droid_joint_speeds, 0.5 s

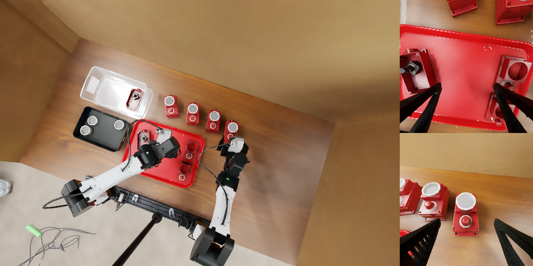R joints -7 101 52 14 -11 -9, 473 -264 107, 81 12 -57, 14 -99 0, 93. L joints -36 108 83 -56 -12 -47, 330 41 97, 24 6 -97, 19 -98 -1, 92. Camera 365 -132 944, 10 4 -99, 34 -94 0

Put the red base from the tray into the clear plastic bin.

[0.00, 0.00, 0.00, 0.00, 0.00, 0.00, 0.00, 0.17, -0.42, -0.54, 0.31, -0.17, 0.07, 0.00]
